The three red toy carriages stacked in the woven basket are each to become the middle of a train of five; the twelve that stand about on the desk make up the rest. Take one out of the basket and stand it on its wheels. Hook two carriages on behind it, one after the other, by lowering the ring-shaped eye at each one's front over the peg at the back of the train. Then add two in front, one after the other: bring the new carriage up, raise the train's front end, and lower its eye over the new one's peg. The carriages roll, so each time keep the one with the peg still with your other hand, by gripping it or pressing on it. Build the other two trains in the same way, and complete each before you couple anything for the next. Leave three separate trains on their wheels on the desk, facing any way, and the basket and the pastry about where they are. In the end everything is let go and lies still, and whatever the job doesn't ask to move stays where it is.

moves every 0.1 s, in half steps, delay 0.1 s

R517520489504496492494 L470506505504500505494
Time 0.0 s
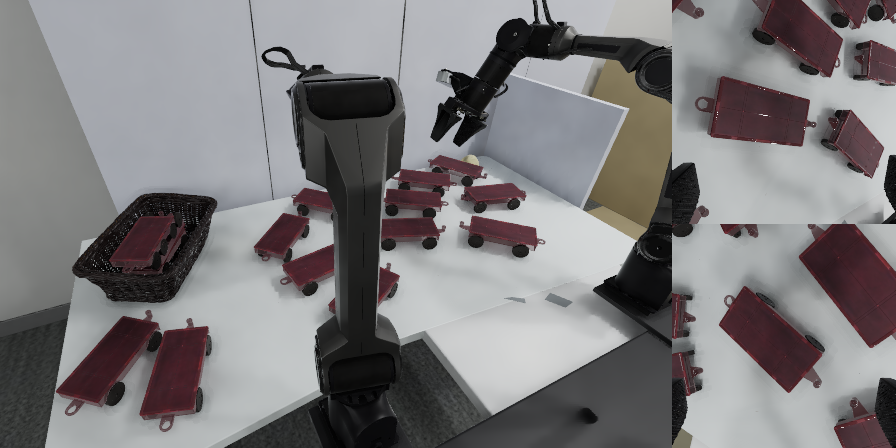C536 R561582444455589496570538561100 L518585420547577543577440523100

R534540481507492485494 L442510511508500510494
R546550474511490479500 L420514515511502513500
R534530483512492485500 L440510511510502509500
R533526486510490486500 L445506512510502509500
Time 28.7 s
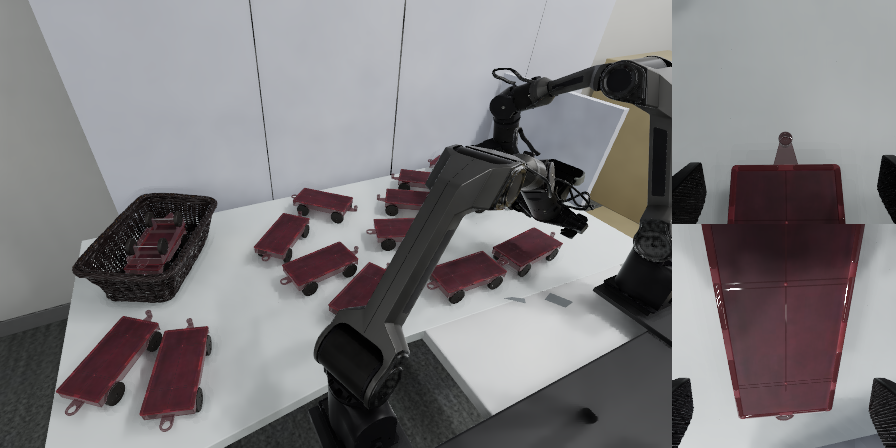C536 R613622470524596513486491599093 L623621419558573536553500415093

R498490505
R498490505
R500492504
R501494502
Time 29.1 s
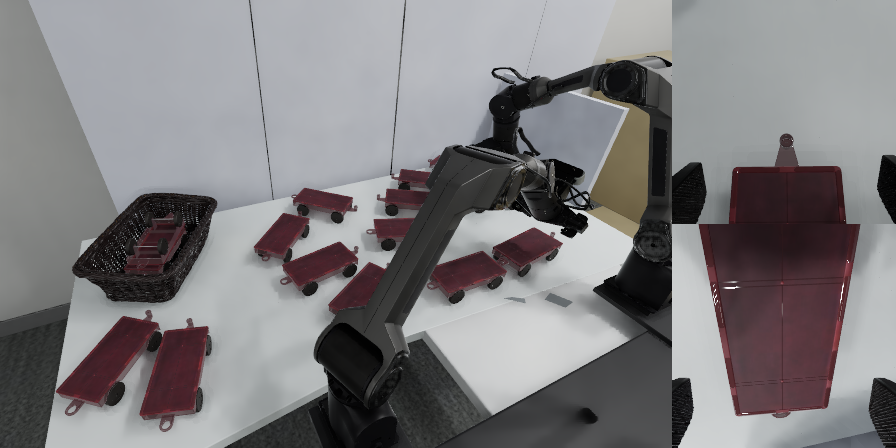C536 R613621470524596513485490598093 L623620419558573536553500415093

R500496500
hold
hold
hold
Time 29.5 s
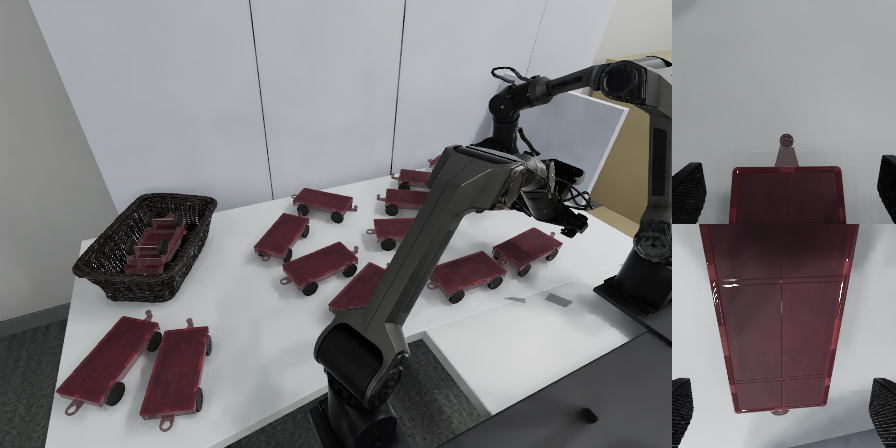C536 R613621470525596514485490598093 L623620419558573536553500415093

hold
R499516503 L501516502502504499500
R499534503 L499530503502506499500
R498546501 L498550505502506499500
R497556499500502500500 L491564505500504500500
R498558501 L491568503
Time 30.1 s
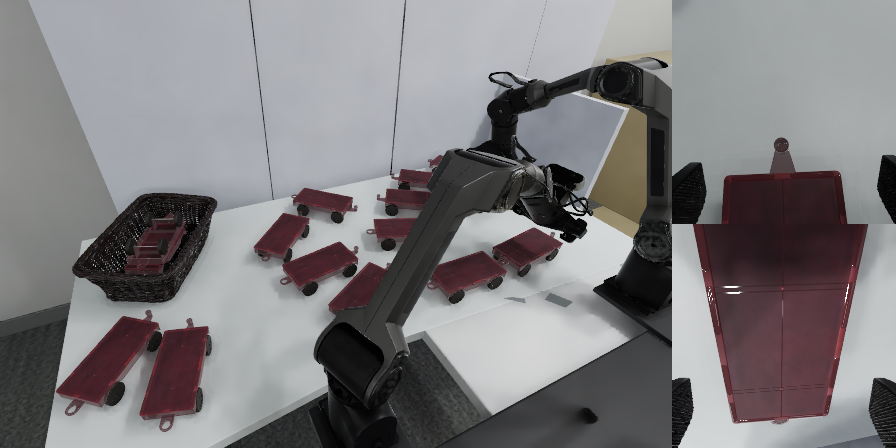C536 R613624471525596514484490598093 L625624419560571536550501413093

R498558501 L490566502
R499554503 L492542501
R499550503 L492524501
R500536500 L494510500
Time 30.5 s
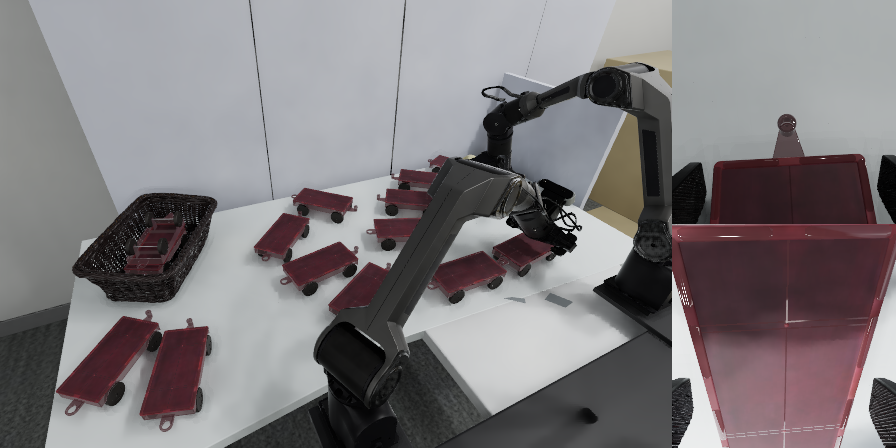C536 R613632471526596513484490598093 L624633420560571535549501413093

R501522497 L493506498
R501514497 L493508498
R501510497 L493508498
R501508497498502501469 L494506500
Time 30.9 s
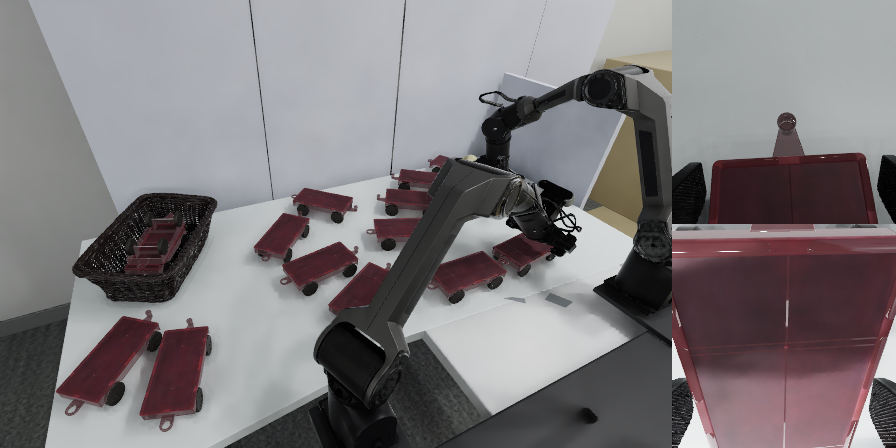C536 R612634471526596514484490598093 L624633420560571535549501413093

R501506497498502501469 L496504500
R503504497498502501482 L496500501
R501502497500500500489
R499482498500500500489
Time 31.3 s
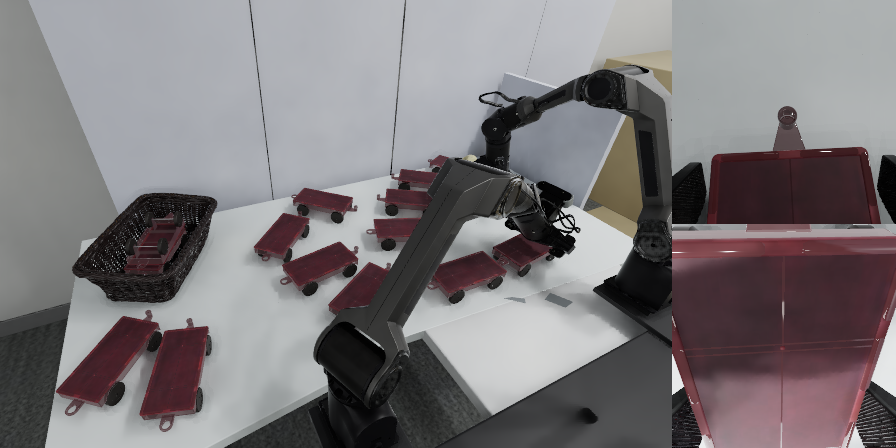C536 R612634471526596513484490598074 L623634420560572535550501413093

R499462498501502502489
R506446493501510502490 L499498498500500500469
R508434493501518502490 L501498497500500500469
R515450488501532502490 L501498497500500500483
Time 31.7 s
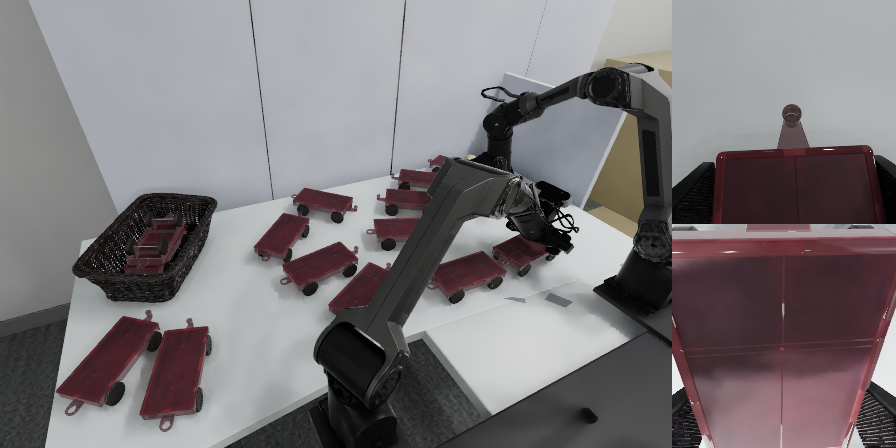C536 R613630471526596513486491599074 L623634420560572535550501413077

R521470482499544503490 L502496499500500500488
R526484478500552504490 L502496499502500499488
R528488477501554504490 L502498499502500499488
R528486477501554504490
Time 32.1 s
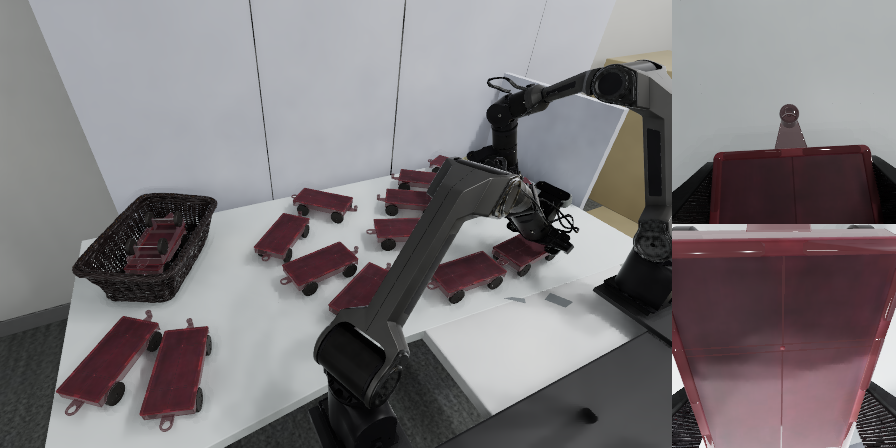C536 R616626468528596507507491599074 L623634420560572535550501413075

R529488474501554502490
R529490470501554504490
R529492468501554504490
R527492469502554506490
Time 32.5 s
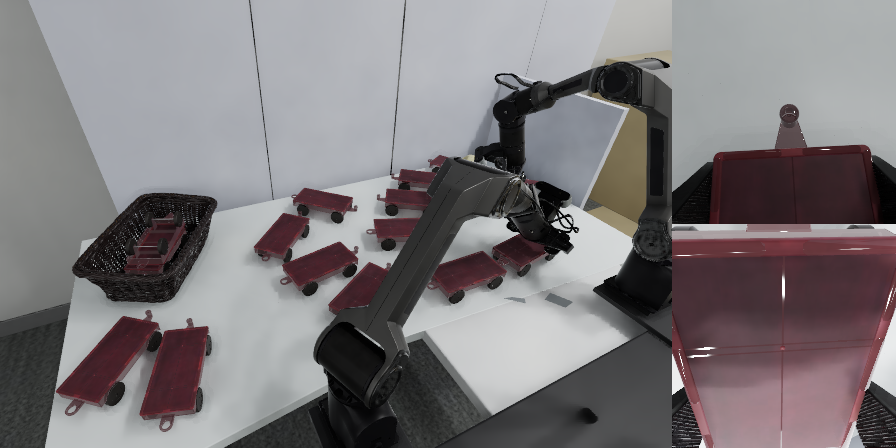C536 R620625465528596500535490593074 L622634420560572535550501414075

R527492469502554506490
R525492469502554506490
R525492469504554505490
R525492469502554506490
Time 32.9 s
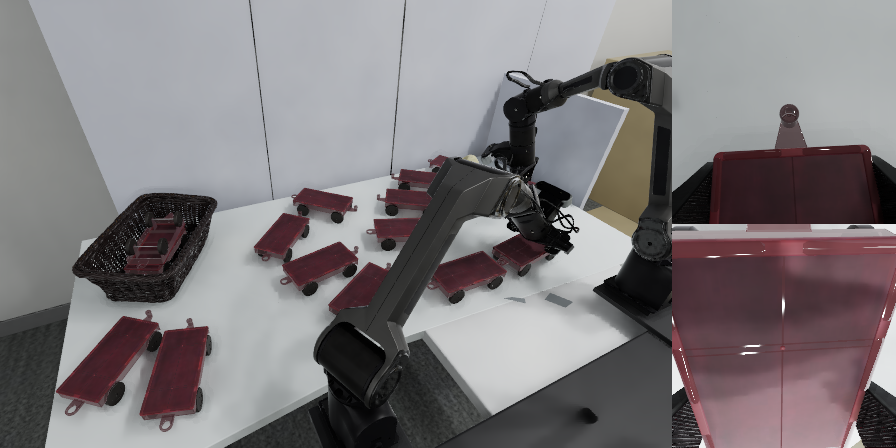C536 R624624461525597494560489579074 L623634420560572536550501414075

R523492470502554506490
R521492471502554506490
R521492471502554506490
R521492471502554506490
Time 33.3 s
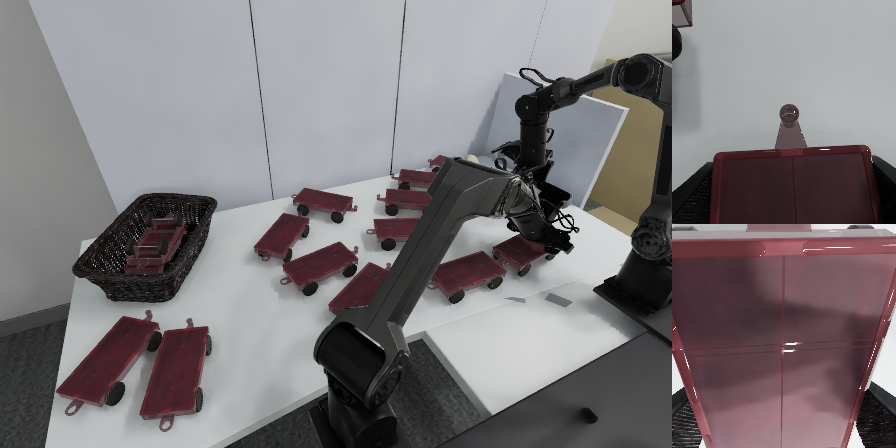C536 R628624457521597489580489559074 L623634420560572536550501414075

R519492472502554506490
R519494472500554506490
R517494472500554506490
R517494472500552506490
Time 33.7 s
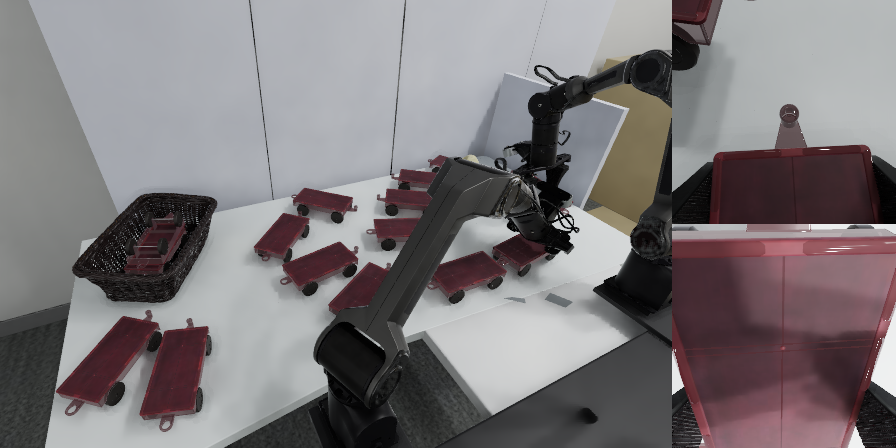C536 R632623453516598485594490534074 L623634420560572536550501414075

R516492473500552504490
R516494473500554504490
R516494473500554504490
R516494473500554504490
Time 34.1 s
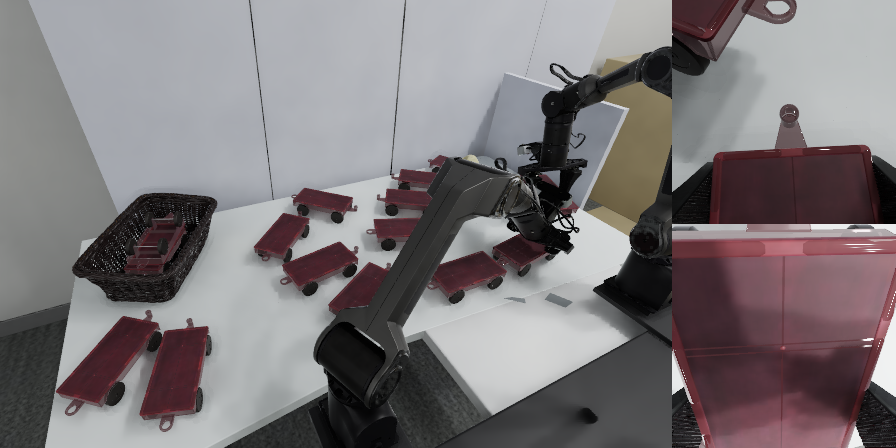C536 R635622449510598481599492506074 L623634420560572536550501414075

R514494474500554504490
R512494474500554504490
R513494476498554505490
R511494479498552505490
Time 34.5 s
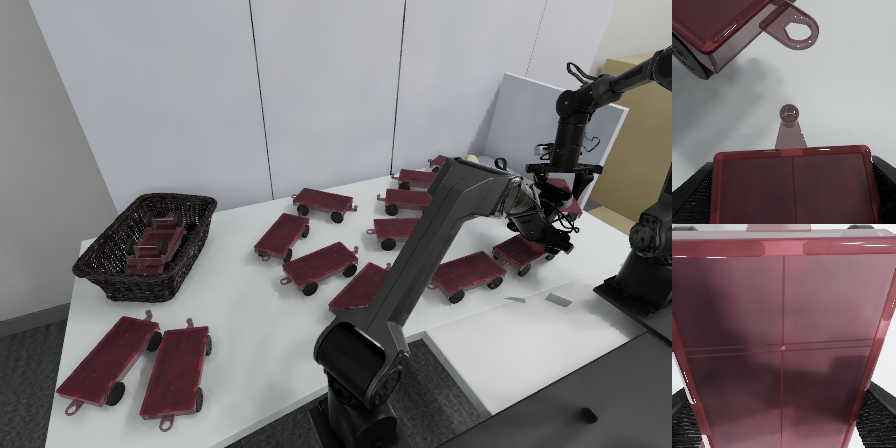C536 R638622445503598478597492478070 L623634420560572536550501414075

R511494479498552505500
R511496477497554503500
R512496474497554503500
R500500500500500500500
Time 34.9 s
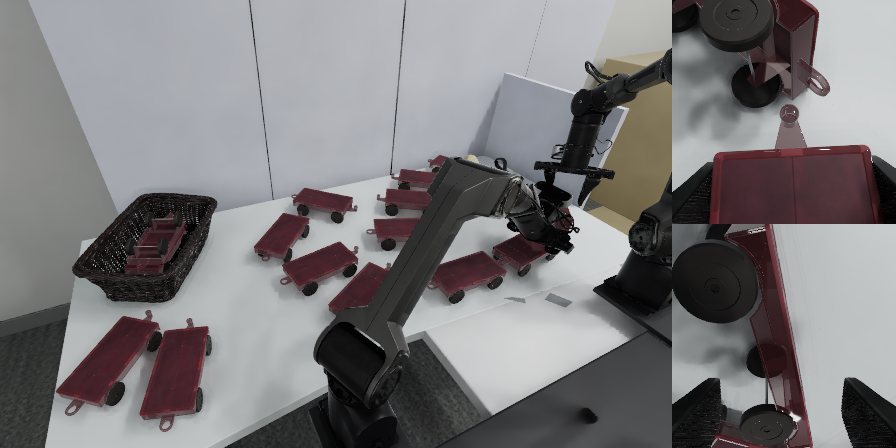C536 R641621442495597477587493452064 L623634420560572536550501414075

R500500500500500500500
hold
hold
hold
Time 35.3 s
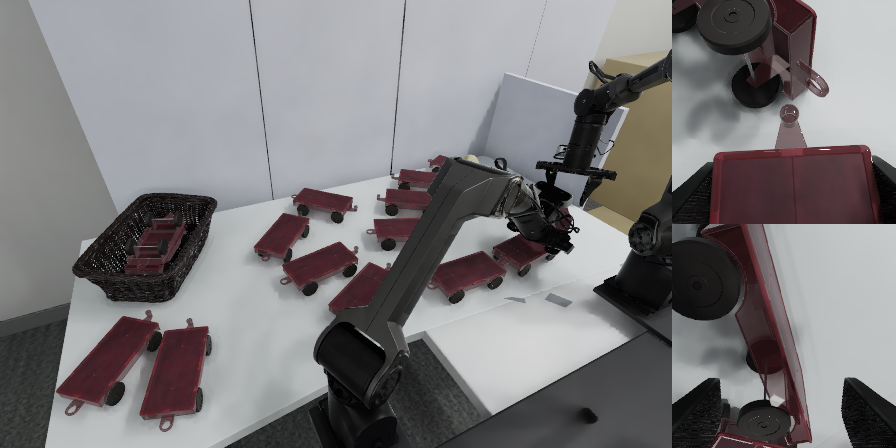C536 R641620441494597477586493450064 L623634420560572536550501414075

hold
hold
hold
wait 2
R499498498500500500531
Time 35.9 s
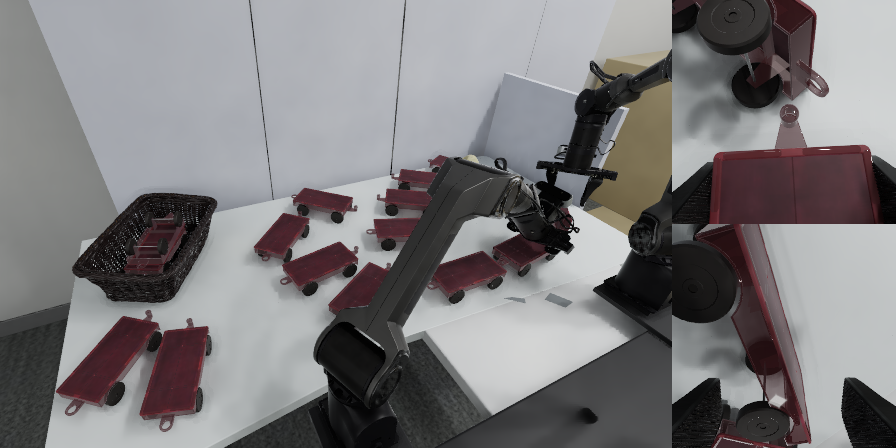C536 R641620441494597478586493449064 L623634420560572536550501414075

R500496500500500500531
R498476501509500501496
R496454501517500500481
R497438503524500502489
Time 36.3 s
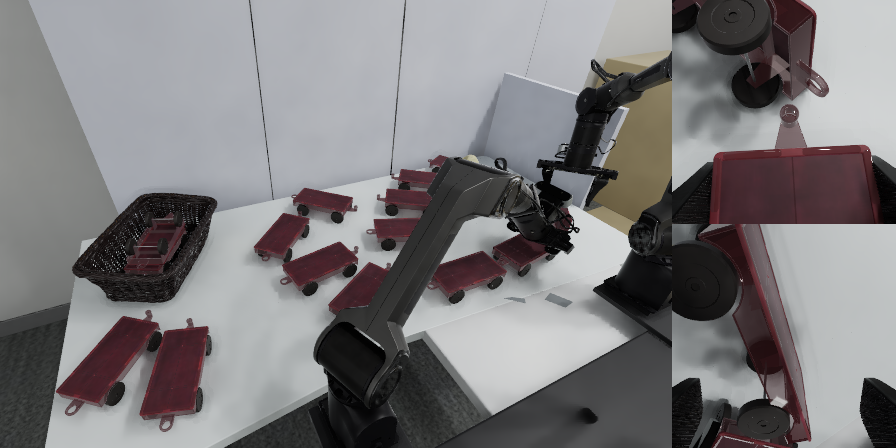C536 R641619441494598480585494448079 L623634420560572536550501414075

R498432505527500503500
R511452517520490514500
R522474530515482522500
R519488527510482520500
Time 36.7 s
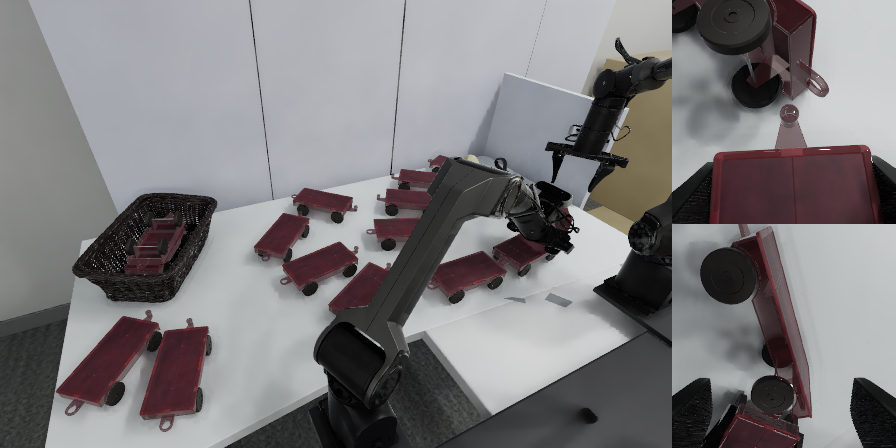C536 R642610444491599493586505449073 L623634420560572536550501414075

R516494530509480518500
R515500529508480516500
R517500528507480514500
R513500525510484511500
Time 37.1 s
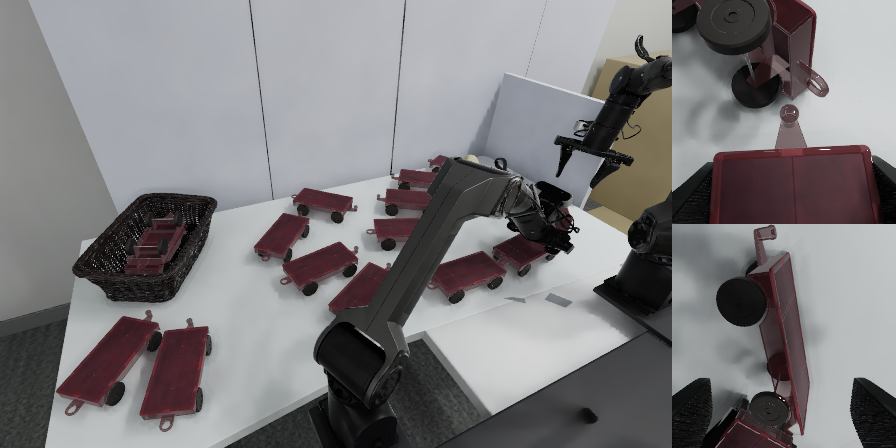C536 R646609448481598497589516457073 L623634420560572536550501414075

R510500522512486510500
R510498520514488508500
R510500520513490506500
R510500522515492505500
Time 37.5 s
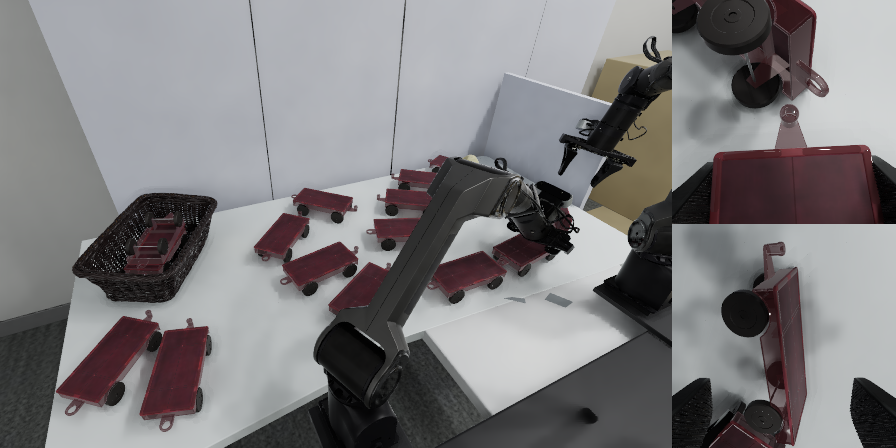C536 R648609450476597500590522463073 L623634420560572536550501414075

R510502522517492505500
R510502520514492503500
R505504513509494501500
R503502508506496500500
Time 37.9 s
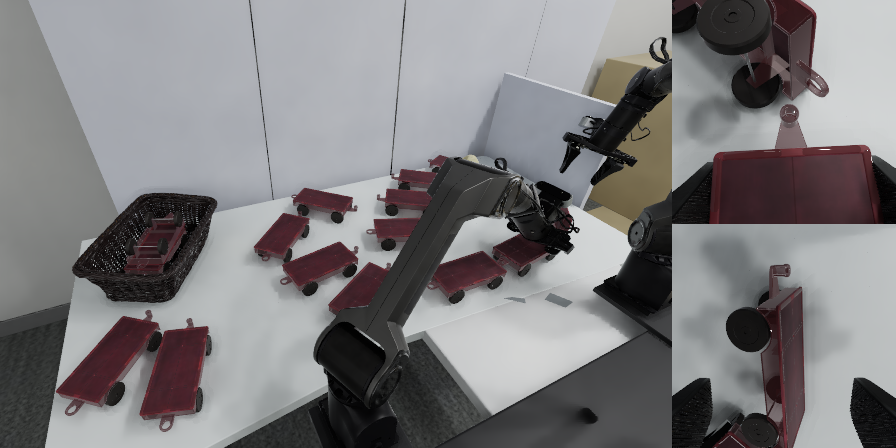C536 R649609452473596506591527468073 L623634420560572536550501414075

R503502508
R502502506
R502502506
R502500506
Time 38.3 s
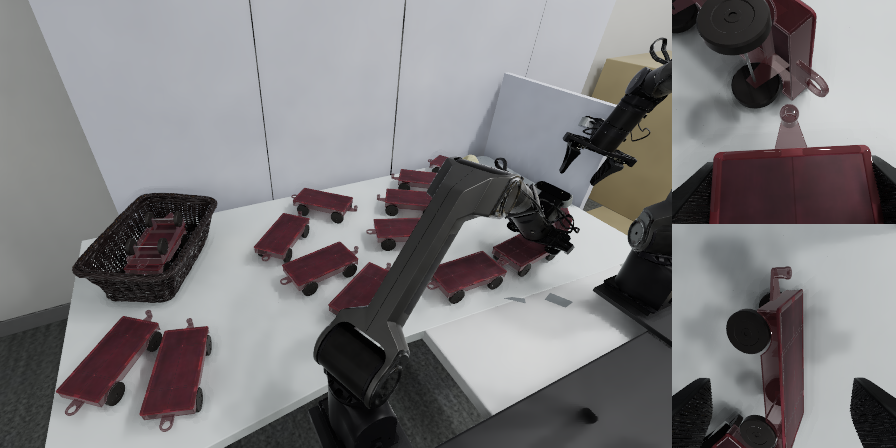C536 R650609453473596506591527469073 L623634420560572536550501414075

R502500506
R501500504
hold
hold
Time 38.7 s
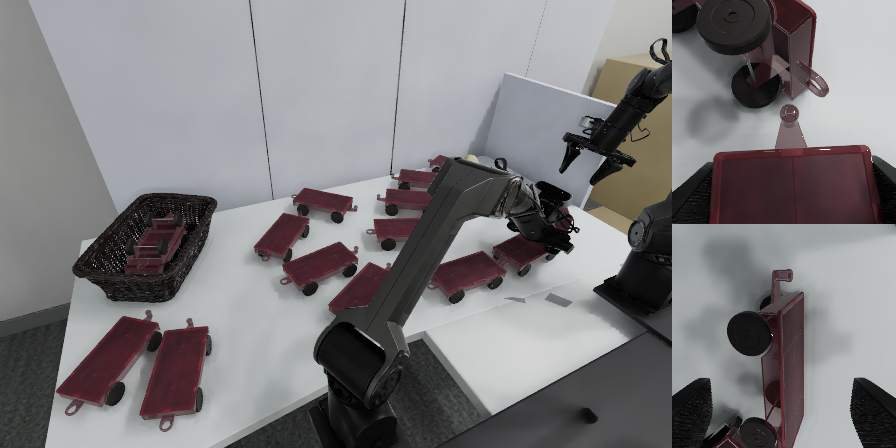C536 R650609453473596507591528470073 L623634420560572536550501414075

hold
R489508506494500489500
R477514508485502478500
R466522513484502468500
R462524512485500461500
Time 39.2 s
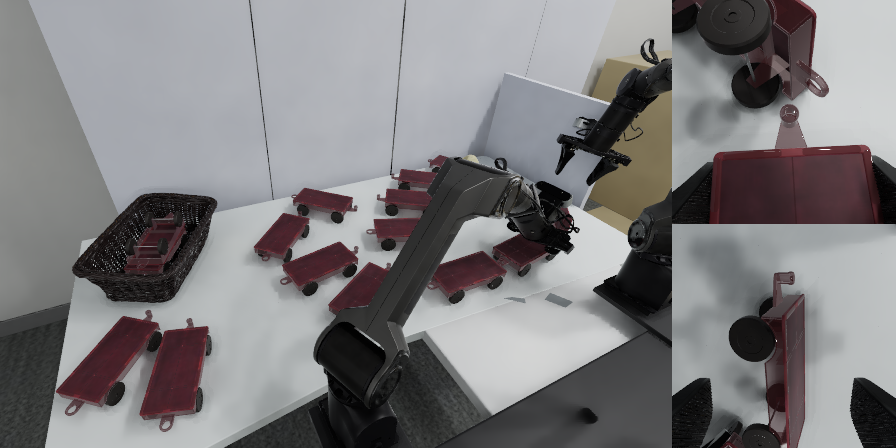C536 R647611454479598504593521468073 L623634420560572536550501414075

R466524511491498465500
R474524510496498472500
R484530508499498481500
R491536505500498489500
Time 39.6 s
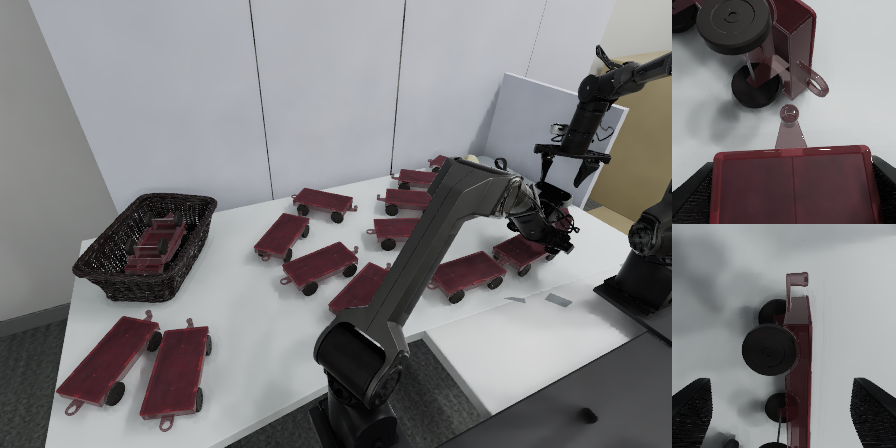C536 R641615456497600499595503469073 L623634420560572536550501414075

R496528501498498494500
R498528494
R500528494
R499530492
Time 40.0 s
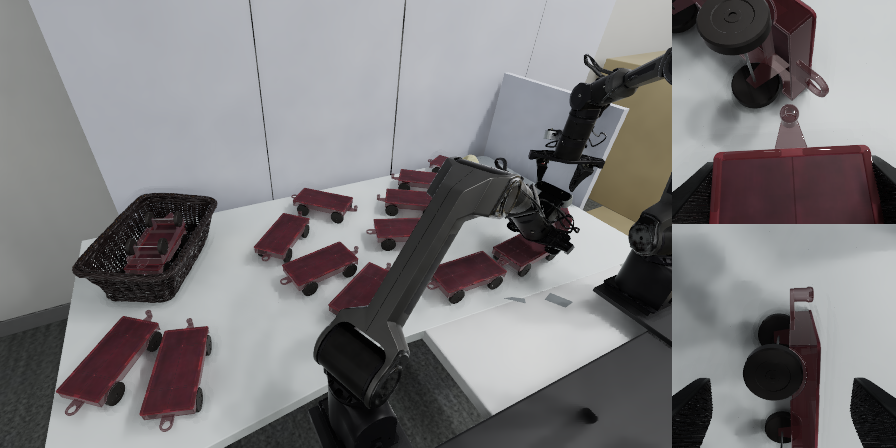C536 R641620457499600500595501469073 L623634420560572536550501414075

R499522492
R499518492
R500518494
R499522492
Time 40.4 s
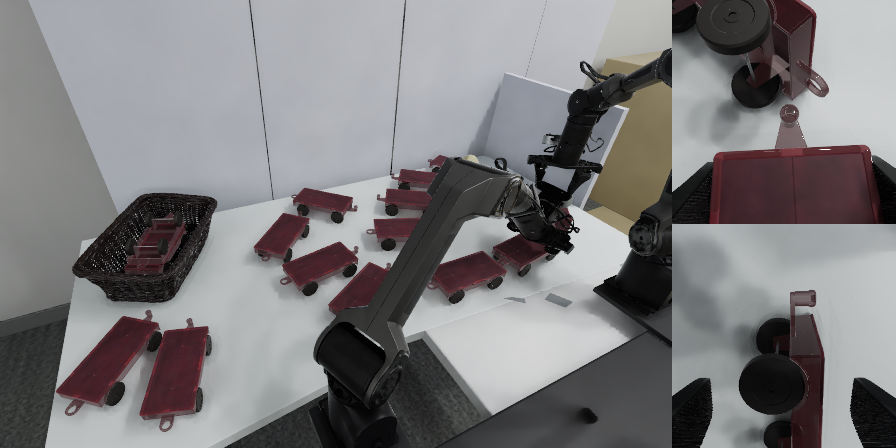C536 R641623457499600500595501469073 L623634420560572536550501414075

R499522492
R499516492
R499510492
R499506492
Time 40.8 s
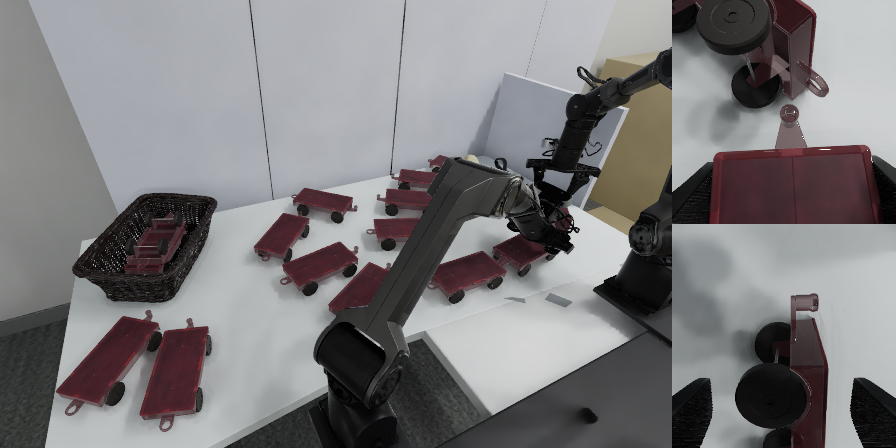C536 R641625457499600500595501469073 L623634420560572536550501414075

R499504492
R499504492
R499504492
R499502492497500497460
R499498492497500499460
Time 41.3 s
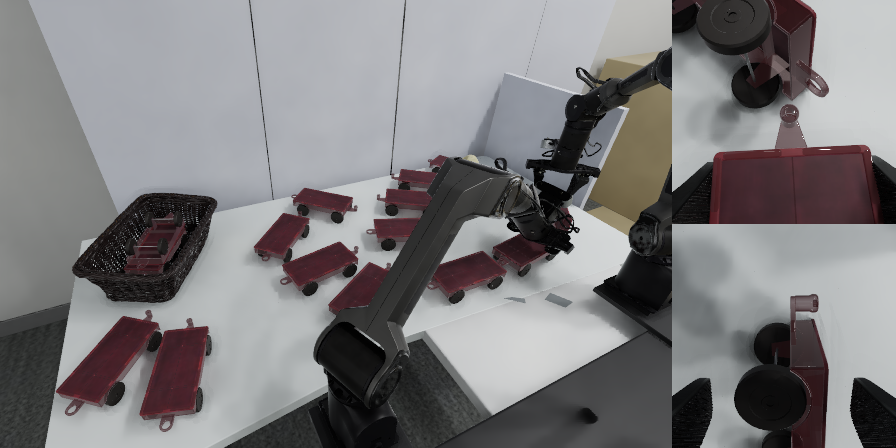C536 R641625457500600500595500469066 L623634420560572536550501414075

R500498494497500499473
R499496496500500500486
R499496498500500500486
R499498498500500500486
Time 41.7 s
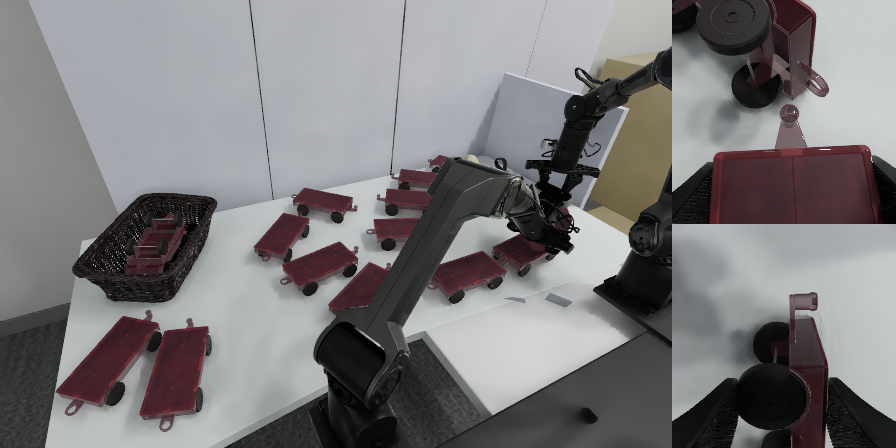C536 R641626457500600500595500469045 L623634420560572536550501414075

R499496498
R499496498
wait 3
R501480497
R501464497
R500448500498496494490
R498438505498490490490
R498456507495482481490
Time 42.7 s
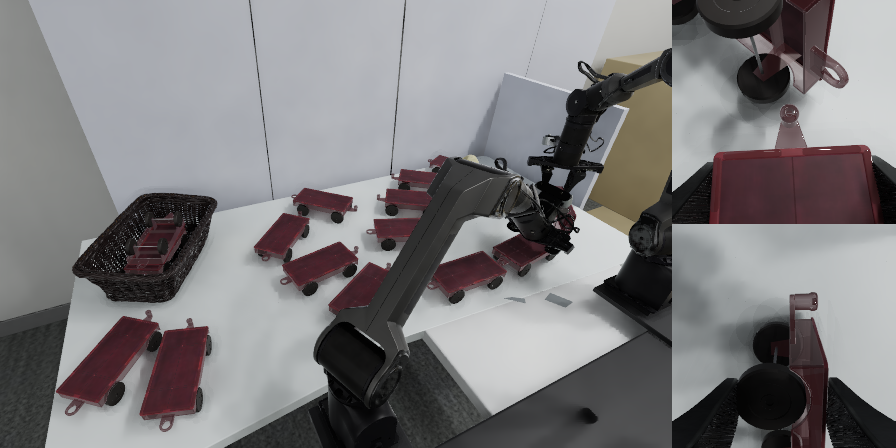C536 R641621455502600498595497470045 L623634420560572536550501414075

R498476505494476472490
R500492504494472466490
R500502506493472464490
R502504510495472463490
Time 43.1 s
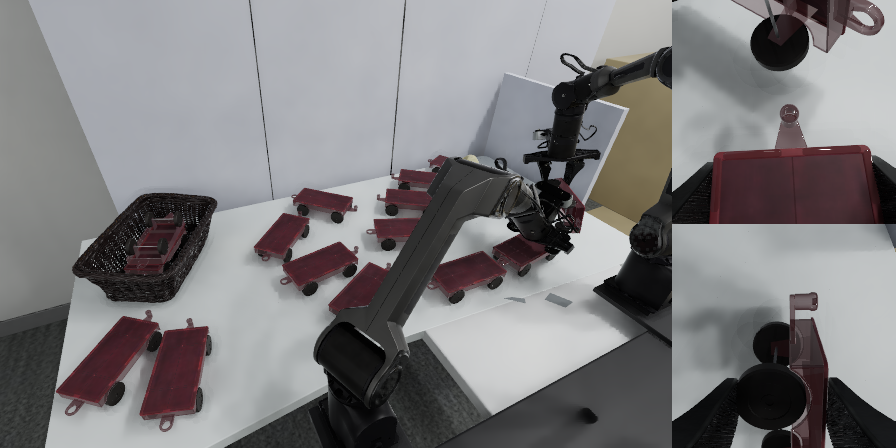C536 R640617455517598496597482485045 L623634420560572536550501414075

R500504513497470463490
R499504515501468463490
R498504518504468464490
R499504520505468466490
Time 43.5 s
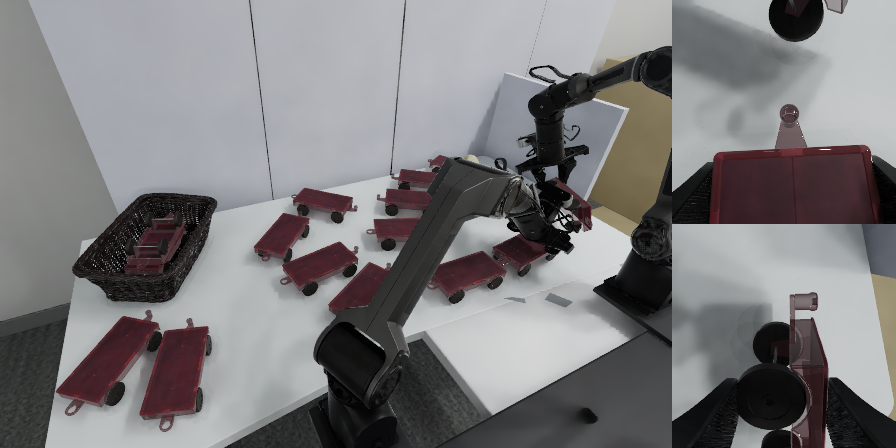C536 R639618456537593500593463502045 L623634420560572536550501414075

R498506518504468464490
R495508517506468466490
R494508519509466467490
R492506520510466469490
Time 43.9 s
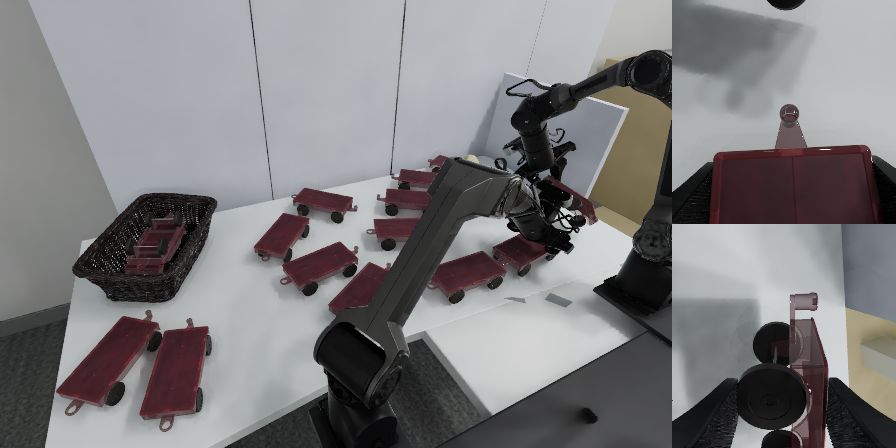C536 R638619458553584511582446518045 L623634420560572536550501414075

R488506526512464470490
R483508528514462474490
R481508528516460475490
R476508528517460477490
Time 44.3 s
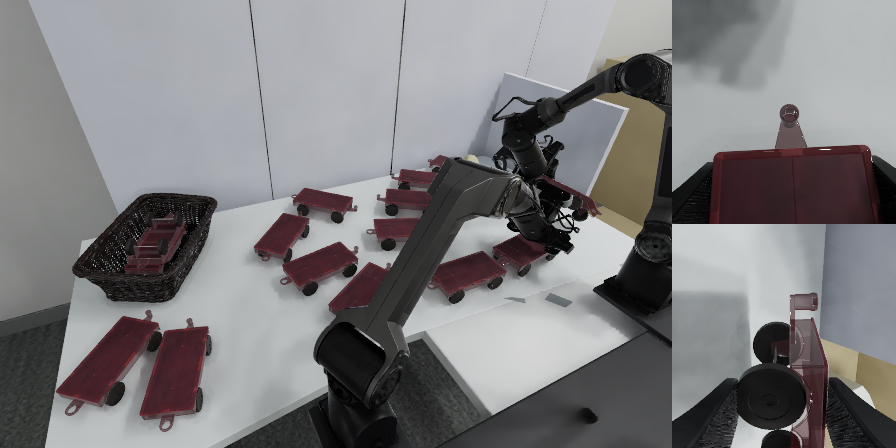C536 R636620461562573528567432529045 L623634420560572536550501414075

R474506529516462479490
R480506522512472485490
R483504517511476490490
R484504514509478490490
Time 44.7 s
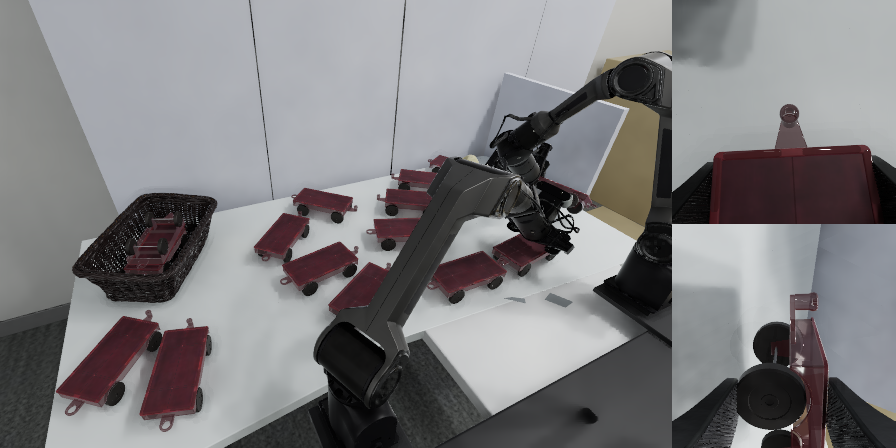C536 R632620464562564546553423535045 L623634420560572536550501414075

R484506514509478490490
R484506514507482491490
R485506512508482493490
R483504513508482493490
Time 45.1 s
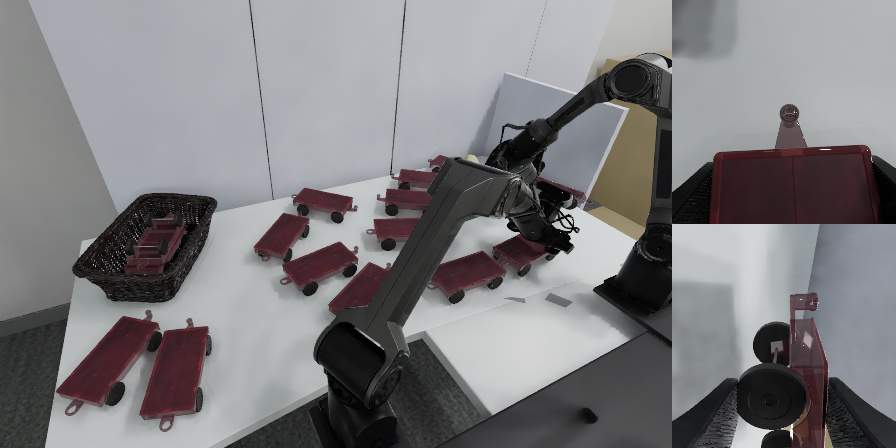C536 R630621466559559556546419537045 L623634420560572536550501414075

R485504510506484493490
R490504508502490495490
R495504504501494497490
R499504503
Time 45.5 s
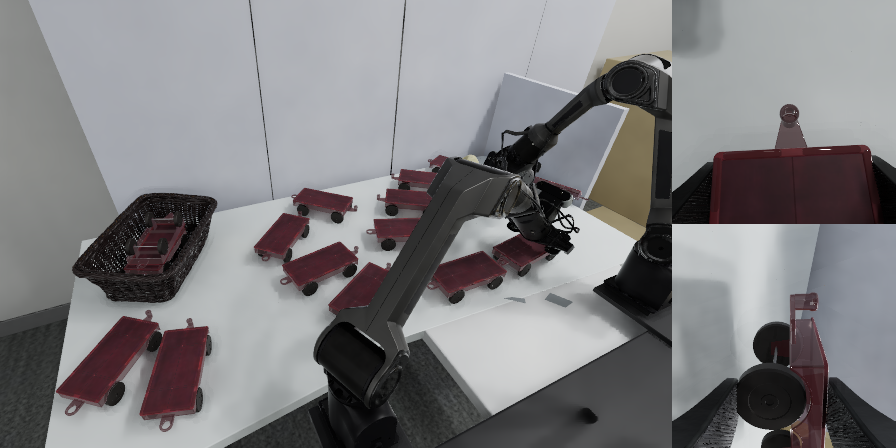C536 R628621467556555562541417538045 L623634420560572536550501414075

R501504502
hold
hold
hold
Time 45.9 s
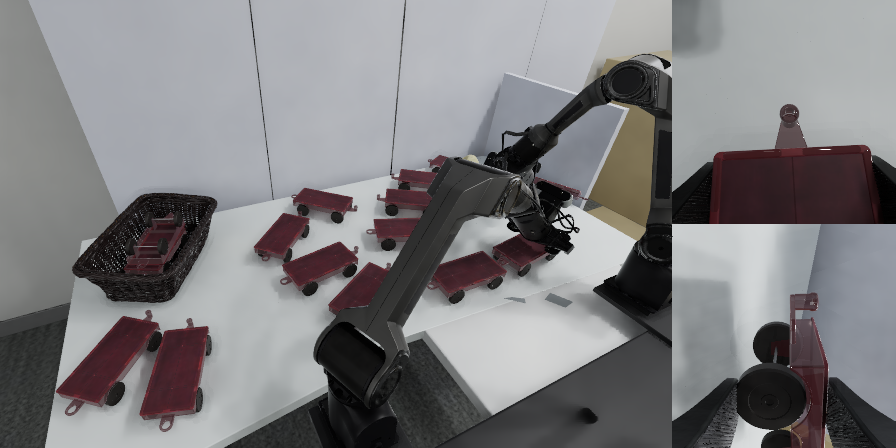C536 R628621467555555563541417538045 L623634420560572536550501414075

hold
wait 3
R501480502
R499462503
R499444503
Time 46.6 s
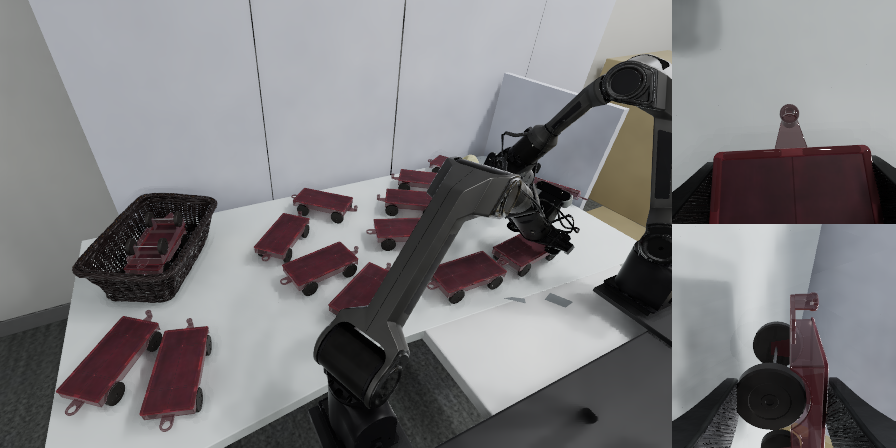C536 R628621467555555563540417538045 L623634420560572536550501414075

R499430503503500501490
R501424504
R501424502
R501428502503500501490
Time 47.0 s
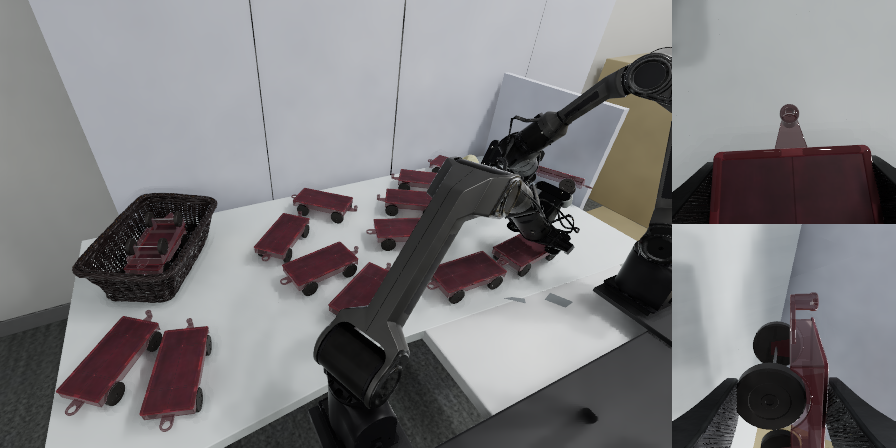C536 R627612468554555564540417539045 L623634420560572536550501414075

R502430499
R501436497501500502490
R501440497
R499448498499500503490
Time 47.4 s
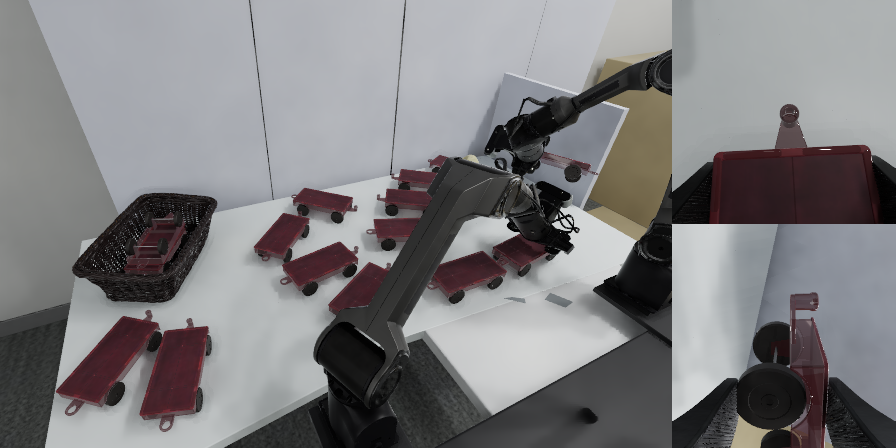C536 R628602468553555564540417539045 L623634420560572536550501414075

R499452498
R499460498
R501464497
R501472497
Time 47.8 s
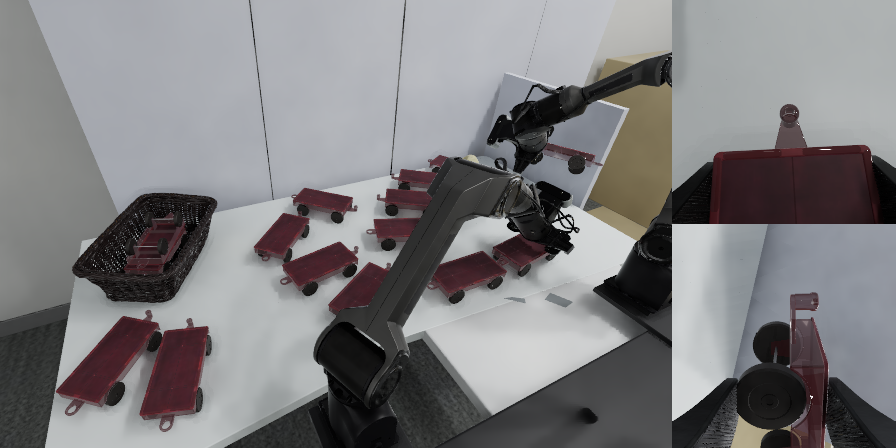C536 R627597468553556564540417540045 L623634420560572536550501414075

R499480498
R498484501
R498486501
R498486501
R498486501
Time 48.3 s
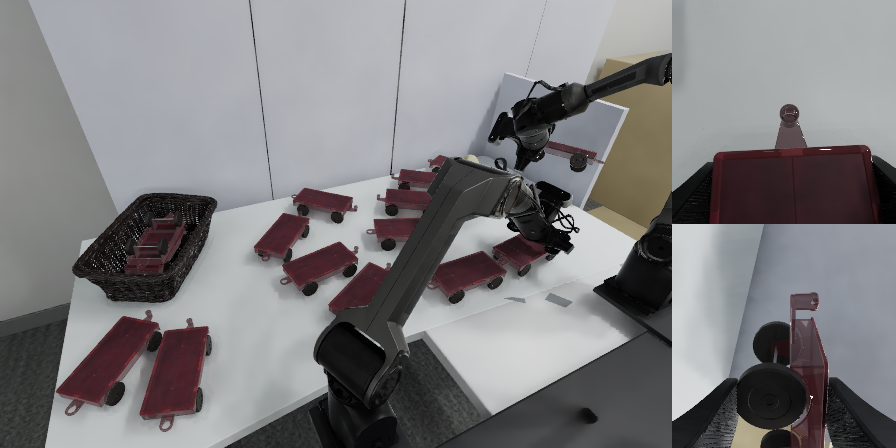C536 R628595468553556564540417540045 L623634420560572536550501414075

R498488501
R498492501
hold
hold
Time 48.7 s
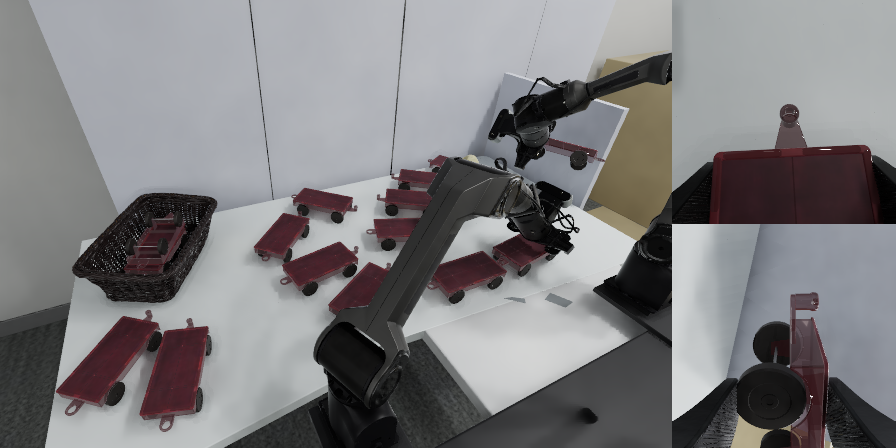C536 R628594468553556564541417539045 L623634420560572536550501414075

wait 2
R494526513
R490552525502502499490
R485576535503502497490
R486560531
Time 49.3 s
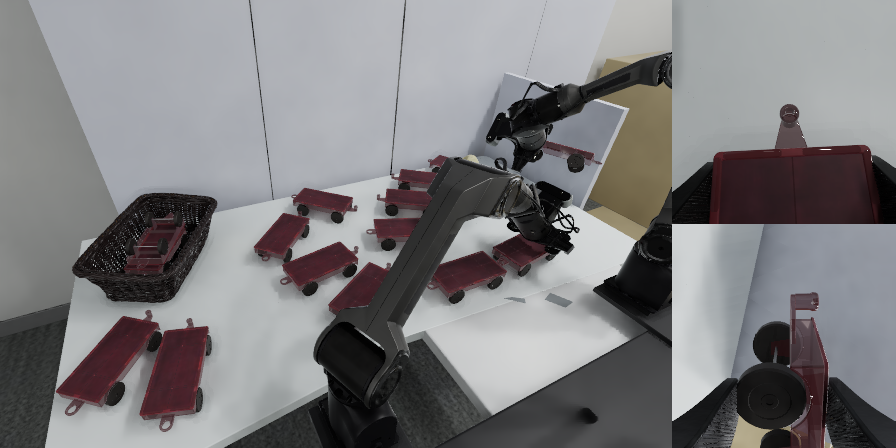C536 R627598469554555563540417539045 L623634420560572536550501414075

R488562530
R488568532503500501490
R488582536500502500490
R491562527
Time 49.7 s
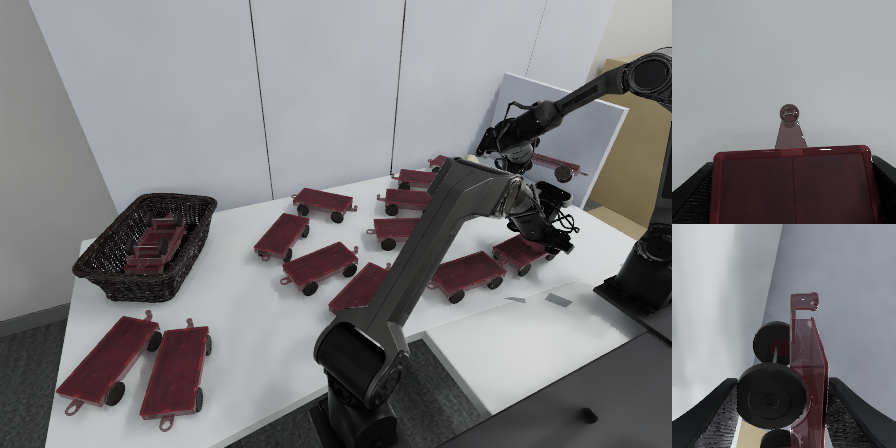C536 R625608473555554563539416538045 L623634420560572536550501414075

R495564517
R498574511
R500590511
R500582506
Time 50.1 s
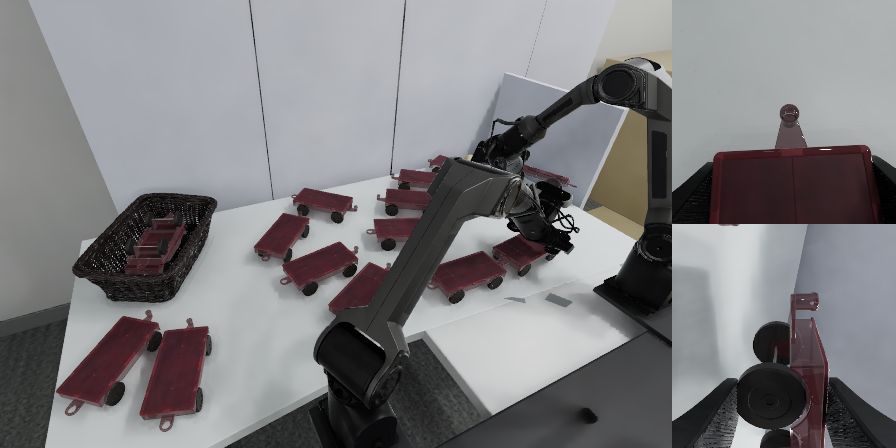C536 R623619476556554563539416537045 L623634420560572536550501414075

R503568501
R506542498498500501514
R508526497498500501511
R508518497498500501507
